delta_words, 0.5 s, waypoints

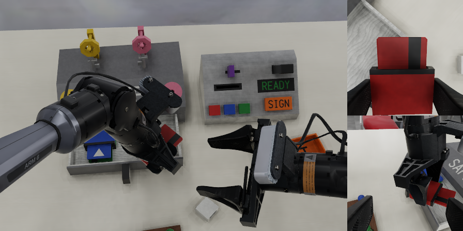R 58 542 261, -90 36 26, 26 -5 97, 75. L -37 625 334, 23 95 19, 72 -4 -70, 62. Camera 729, 0 84 55, 100 0 0

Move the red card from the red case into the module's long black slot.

R right 0 tipaway 0 open 1 L right 11 up 23 near 25 tipaway 6 cw 23 tipright 4 close 41
